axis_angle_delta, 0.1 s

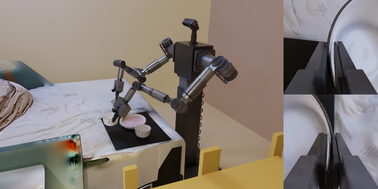R 563 -229 151, 26 20 -95, -1 -98 -21, 4. L 673 103 129, 54 -10 -84, 7 -98 17, 5. Camera 1038 1674 905, -32 -88 -34, -94 35 0

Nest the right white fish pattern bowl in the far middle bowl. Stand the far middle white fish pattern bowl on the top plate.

right position: 0.0 0.0 0.0; gripper: 0.0
left position: -7.1 -2.7 0.2; rotation: -0.30 0.30 -0.91 3.3; gripper: 0.0
